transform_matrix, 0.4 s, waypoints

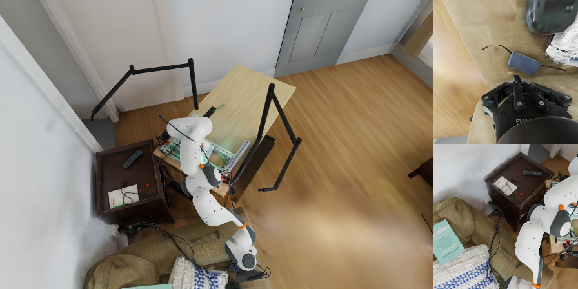R 340 597 61, -10 -10 -99, 68 -74 1, 0. Camera 583 586 1640, -46 -31 -83, -57 83 0
matrix: 0.730 0.677 -0.095 0.340 0.669 -0.736 -0.103 0.597 -0.140 0.011 -0.990 0.061; gripper: 0.000

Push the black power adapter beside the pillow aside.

matrix: 0.731 0.676 -0.093 0.336 0.669 -0.737 -0.099 0.599 -0.135 0.010 -0.991 0.057
